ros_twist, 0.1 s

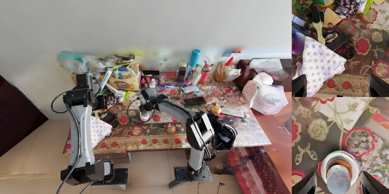R 378 33 122, 39 28 -87, 59 -81 0, 52. L 281 282 312, 48 7 -87, 15 -99 0, 71. Camera -125 56 887, 62 -4 -78, -3 -100 2

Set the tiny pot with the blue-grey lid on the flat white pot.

right_twist: {linear: {x: -0.023, y: -0.014, z: 0.168}, angular: {x: 0.19, y: -0.25, z: 0.00}}
right_gripper: {position: 0.052}
left_twist: {linear: {x: 0.000, y: 0.000, z: 0.000}, angular: {x: 0.00, y: 0.00, z: 0.00}}
left_gripper: {position: 0.071}
